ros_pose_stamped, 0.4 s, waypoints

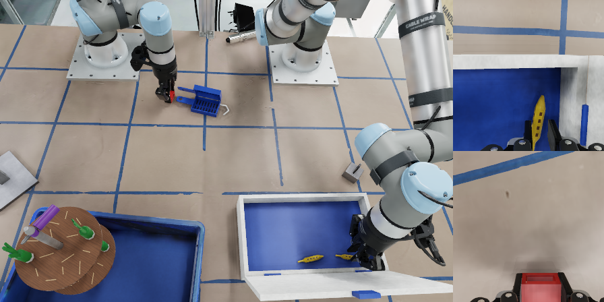R 202 -124 20, 0 0 -100, -97 26 0, 39. L 743 373 78, 18 0 -98, 98 1 18, 20. Camera 878 10 813, -50 6 -86, 2 100 6
right_pose: {position: {x: 0.2022, y: -0.1241, z: 0.0199}, orientation: {x: 0.607, y: -0.794, z: -0.002, w: 0.002}}
right_gripper: {position: 0.0388}
left_pose: {position: {x: 0.7434, y: 0.3727, z: 0.0780}, orientation: {x: 0.700, y: 0.708, z: 0.062, w: 0.063}}
left_gripper: {position: 0.0199}

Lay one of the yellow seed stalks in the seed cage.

right_pose: {position: {x: 0.2029, y: -0.1239, z: 0.0203}, orientation: {x: 0.610, y: -0.792, z: -0.002, w: 0.000}}
right_gripper: {position: 0.0000}
left_pose: {position: {x: 0.7453, y: 0.3707, z: 0.0620}, orientation: {x: 0.701, y: 0.708, z: 0.062, w: 0.060}}
left_gripper: {position: 0.0200}
